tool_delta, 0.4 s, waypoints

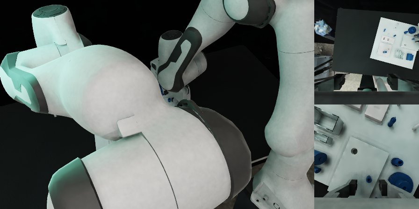R 51 906 918, 1 100 0, -59 1 80, 41. L -220 630 598, -2 100 1, 89 1 46, 78. Camera 961, 0 72 69, 100 0 0

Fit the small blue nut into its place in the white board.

R500505511499501503502
